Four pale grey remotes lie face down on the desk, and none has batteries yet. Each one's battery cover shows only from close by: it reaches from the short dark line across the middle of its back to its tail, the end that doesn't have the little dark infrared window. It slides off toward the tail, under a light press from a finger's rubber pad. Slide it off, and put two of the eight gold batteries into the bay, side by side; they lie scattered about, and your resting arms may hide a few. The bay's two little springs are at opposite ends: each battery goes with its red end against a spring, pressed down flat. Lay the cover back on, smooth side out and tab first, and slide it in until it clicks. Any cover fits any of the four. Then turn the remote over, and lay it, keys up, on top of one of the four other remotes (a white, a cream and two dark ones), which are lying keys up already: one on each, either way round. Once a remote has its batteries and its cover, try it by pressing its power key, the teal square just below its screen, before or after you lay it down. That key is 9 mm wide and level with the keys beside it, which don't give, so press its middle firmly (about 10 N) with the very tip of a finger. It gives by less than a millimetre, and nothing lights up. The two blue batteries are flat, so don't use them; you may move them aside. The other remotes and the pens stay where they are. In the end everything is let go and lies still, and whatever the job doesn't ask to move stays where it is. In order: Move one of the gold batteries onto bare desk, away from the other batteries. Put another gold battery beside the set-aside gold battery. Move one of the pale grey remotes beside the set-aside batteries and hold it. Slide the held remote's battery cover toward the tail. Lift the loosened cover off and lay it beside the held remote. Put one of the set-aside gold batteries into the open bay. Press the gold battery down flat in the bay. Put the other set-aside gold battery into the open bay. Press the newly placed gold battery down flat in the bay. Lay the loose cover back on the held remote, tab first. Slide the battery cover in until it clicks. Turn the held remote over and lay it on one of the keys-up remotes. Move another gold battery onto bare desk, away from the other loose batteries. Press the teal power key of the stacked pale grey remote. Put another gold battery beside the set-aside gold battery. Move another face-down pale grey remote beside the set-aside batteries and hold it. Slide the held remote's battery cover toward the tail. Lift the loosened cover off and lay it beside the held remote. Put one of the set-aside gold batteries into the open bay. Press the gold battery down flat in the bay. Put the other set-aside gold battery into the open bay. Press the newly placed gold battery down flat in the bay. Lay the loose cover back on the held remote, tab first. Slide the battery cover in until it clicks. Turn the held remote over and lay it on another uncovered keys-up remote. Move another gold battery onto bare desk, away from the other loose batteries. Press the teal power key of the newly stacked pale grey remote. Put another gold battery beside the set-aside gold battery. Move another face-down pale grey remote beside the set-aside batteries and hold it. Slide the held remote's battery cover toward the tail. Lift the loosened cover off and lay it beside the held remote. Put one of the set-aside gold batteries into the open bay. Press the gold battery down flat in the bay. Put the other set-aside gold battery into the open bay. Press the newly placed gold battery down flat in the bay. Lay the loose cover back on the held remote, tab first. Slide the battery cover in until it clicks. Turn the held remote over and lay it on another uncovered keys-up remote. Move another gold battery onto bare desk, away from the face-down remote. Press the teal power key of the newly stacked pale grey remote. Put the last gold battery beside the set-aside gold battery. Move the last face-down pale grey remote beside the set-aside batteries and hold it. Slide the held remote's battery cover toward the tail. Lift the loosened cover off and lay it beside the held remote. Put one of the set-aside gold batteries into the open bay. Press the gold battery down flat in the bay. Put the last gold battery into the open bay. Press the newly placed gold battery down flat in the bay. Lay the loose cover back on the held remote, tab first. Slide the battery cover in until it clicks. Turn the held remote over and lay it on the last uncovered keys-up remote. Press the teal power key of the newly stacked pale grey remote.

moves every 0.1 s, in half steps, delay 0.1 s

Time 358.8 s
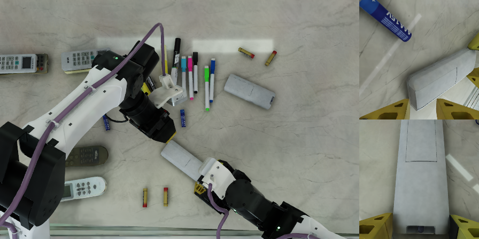C579 R513710260440567543560502580044 L492702281547579460561438450021

R512502513505510497490 L504498476489496497500
R511502512505508497490 L505496480491498496500
R509502510503506497490 L505494488495498497500
R508502506 L503492495
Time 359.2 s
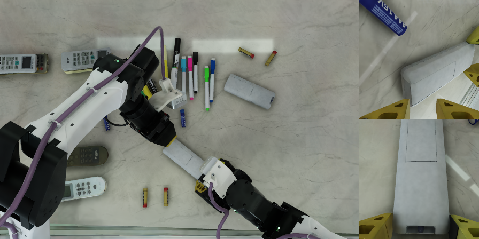C579 R513710261441567546562501578044 L492702279548577457561436453021

R505502503 L499494496
L500496500
hold
hold
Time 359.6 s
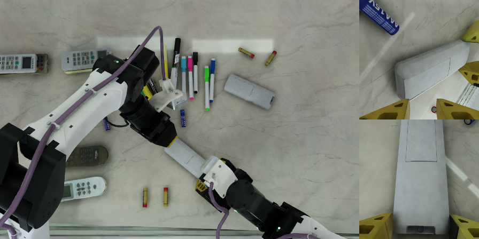C579 R514710261442566547563500577044 L493701278549576457560435454021

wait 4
L498510501
L497516503
L497530503
L499542502
L497550503
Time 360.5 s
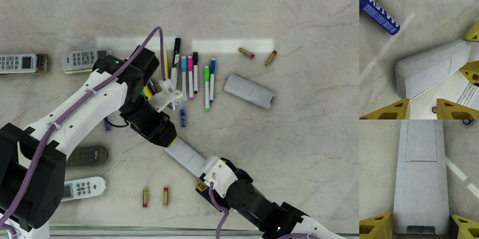C579 R514710262442566548564500577044 L493702278549576457560435454021

L496554501
L496554501
L496556499
L496558499
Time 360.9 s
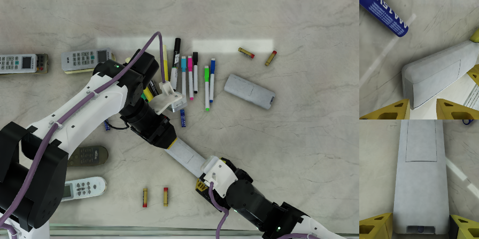C579 R514710262442566548564500577044 L493705278550576458560435453021

L496560499
L496556499
L495554497
L495550497
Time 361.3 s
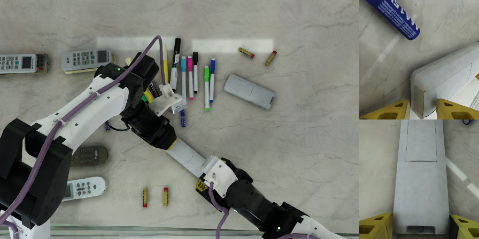C579 R514710262442566548564500577044 L493708278550576458559435453021

L493550498
L493550498497502505500
L493550498498502507500
L494550500498502507500
L494550500498502507500
L494550500498502507500
L493550498498502507500
L493550498498502507500
L493548498496502507500
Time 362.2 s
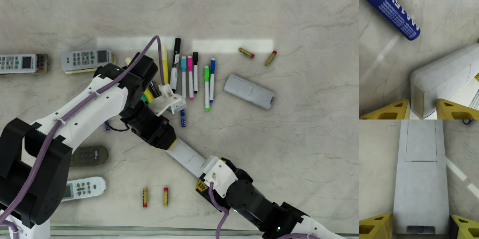C579 R514710262442566548564500577044 L493708278551575458559434454021

L493548498498502507500
L493548498498502507500
L491550498498502509500
L489550499498502509500
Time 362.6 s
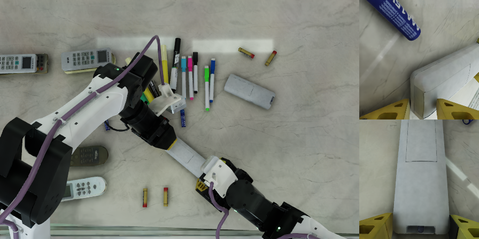C579 R514710262442566548564500577044 L493708278552574458559433454021

L485552504498502509500
L479556507498502509500
L472558511498504509500
L467560515501504510500
L464560520503506512500
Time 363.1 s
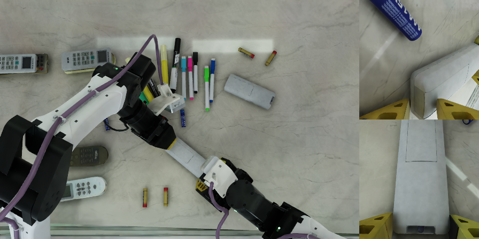C579 R514710262442566548564500577044 L493708278555572457557430457021

L459562525506506515500
L454562529506506517500
L448562532509506520500
L446560532510506522500
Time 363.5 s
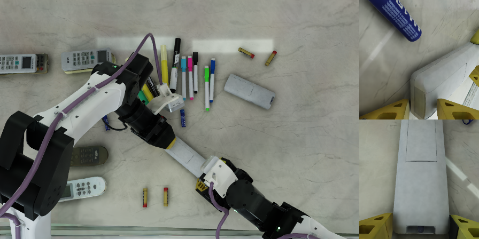C579 R514710262442566548564500577044 L493708278557568454554427458022

L446562532510506522500
L446562532510504524500
L450562530510504524500
L449562528510504524500
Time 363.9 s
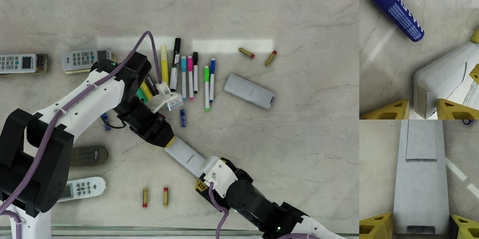C579 R514710262442566548564500577044 L492708278557568454553426458022

L451562527510504524500
L451562527510504524500
L451562527510504524500
L451562527510504524500
L453562527510504524500
L455562524510504524500
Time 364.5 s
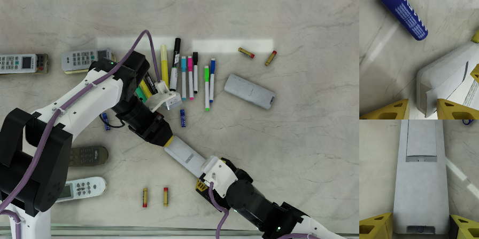C579 R514710262442566548563500577044 L491708279558568454553426458022

L455562524510504524500
L453562527510504524500
L451562527510504524500
L451558527510504524500
L452556529510504524500
L460540521508504525500
L469524514508506525500
L474502505507508527500
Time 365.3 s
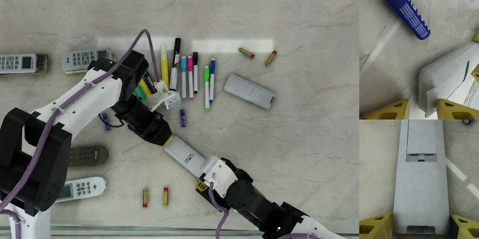C579 R514710262442566548563500577044 L491708279558568454553427458022

L478478495506510530500
L473470499521530532500
L470462504533548533500
L476462510552578524500
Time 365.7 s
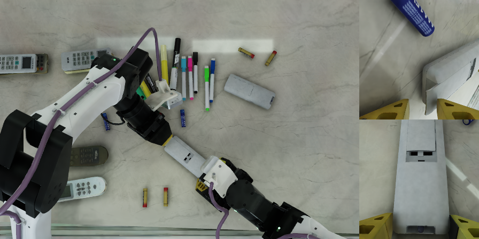C579 R514710262442566548563499577044 L490708280548575455557434451022

L481462513564602514500
L488462511569620496500
L494462510572628481500
L495460512568632468500
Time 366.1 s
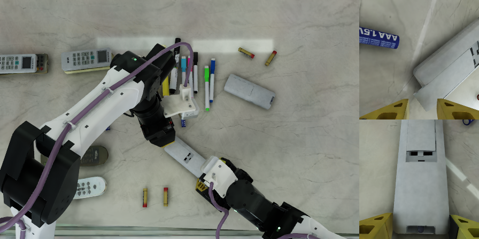C579 R514710262442566548563499577044 L491705281527589463527456414022

L495464514566634460500
L493478512555624459500
L492488508546612461500
L494496510534584471500
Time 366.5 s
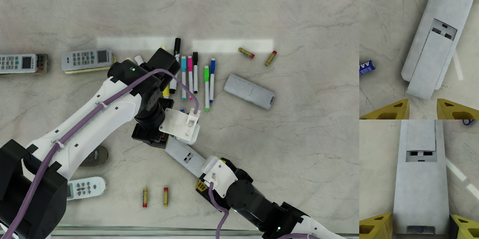C579 R514710262442566548563499577044 L491701280526593472466482408022

L496498509526558479500
L501496510517536485500
L500494508512522489500
L500490508508512492500
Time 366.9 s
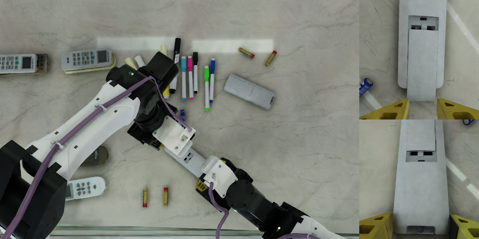C579 R514710262442566548563499577044 L491703280527593474440494420022

L498490507507508494500
L498488507505506495500
L497486505505504497500
L497486505
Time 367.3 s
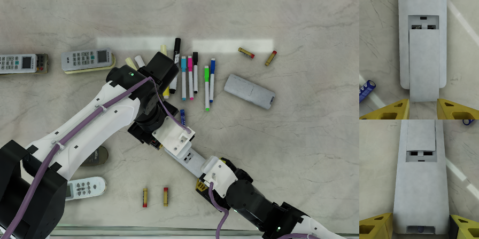C579 R514710262442566548563499577044 L491704280527593474438497422022

L497486505
L497486505
L497490503
L497494503
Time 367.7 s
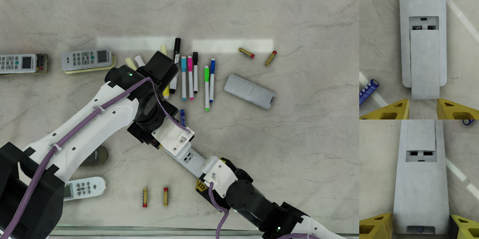C579 R514710262442566548563499577044 L491702281528593476437499423022

hold
hold
hold
hold
L498516499498500501519
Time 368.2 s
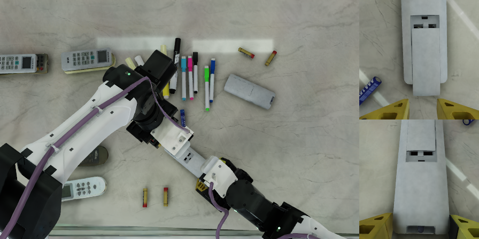C579 R514710262442566548563499577044 L491702281528593476436500423022

L498532499500498500519
L497540497498498501510
L499540498
L503528505
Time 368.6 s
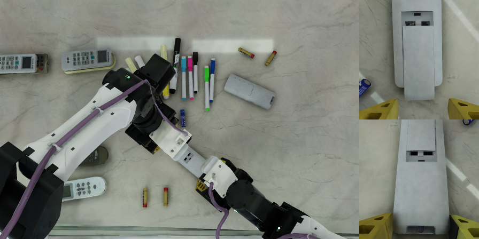C579 R514710262442566548563499577044 L490705280528593475437499423040

L503524505
L503520503
L502518501
L502518499
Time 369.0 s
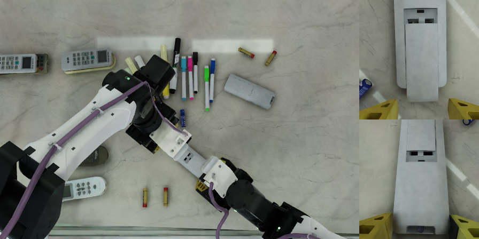C579 R514710262442566548563499577044 L490705281529593477437500423040

L502518499
L502518499
L499516498
L499514496
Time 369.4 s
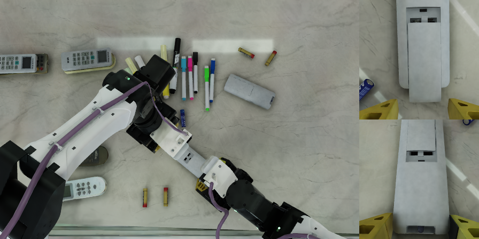C579 R514710262442566548563499577044 L490706281529593477437501423040

L499508496
L499504498
hold
hold
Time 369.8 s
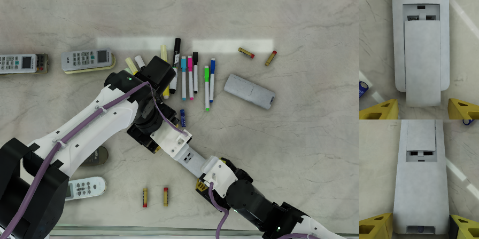C579 R514710262442566548563499577044 L490708281528593476437499423040

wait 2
L500500500500500500482
L500500500500500500482
L503470503502498499490
L504442509505500497500
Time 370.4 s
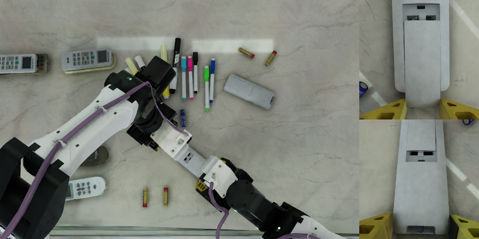C579 R514710262442566548563499577044 L490708281528593476437499423025

L502430508
L502418506
L487428489500500500507
L474438470497500503500
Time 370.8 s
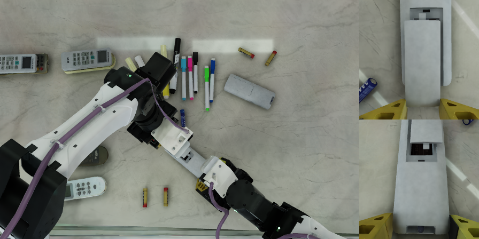C579 R514710262442566548563499577044 L491704282528593476437500422025

L466448465502500499500
L464458466507500496500
L455466454507500496500
L453470452509502494500
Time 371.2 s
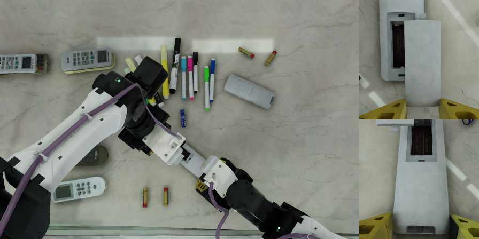C579 R514710262442566548563499577044 L486701276528593475438497422025

L459478461511502493500
L468482473513504493500
L485508489511506493500
L493530498509506494500
